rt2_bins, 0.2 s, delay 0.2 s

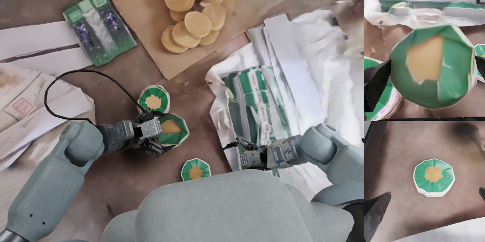R 151 -110 106, 0 77 -64, 100 1 0, 101. L 282 21 150, 7 -70 -71, -100 -9 -1, 89. Camera 94 25 1429, 16 -3 -99, -20 -98 0

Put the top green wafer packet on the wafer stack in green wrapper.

0 128 128 128 128 128 128 0 108 121 118 128 128 128 50
